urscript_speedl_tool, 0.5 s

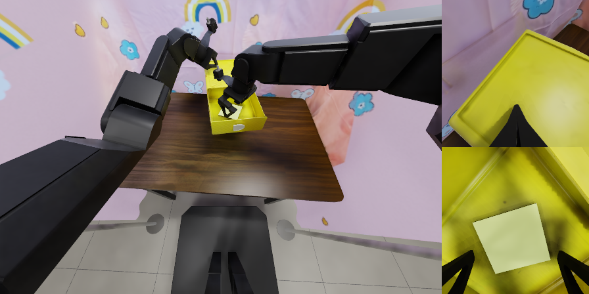R 52 335 372, -13 99 10, 61 0 79, 98. L -22 279 573, 58 63 51, 66 1 -75, 0. Base. Camera 512, 0 86 50, 100 0 0

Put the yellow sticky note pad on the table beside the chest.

speedl(in_tool([-0.005, 0.003, 0.023, -0.02, 0.00, 0.00]), a=5) # right
rq_move(3) # right
speedl(in_tool([0.000, 0.000, 0.000, 0.00, 0.00, 0.00]), a=5) # left
rq_move(255) # left
set_base([0.000, 0.000, 0.000])
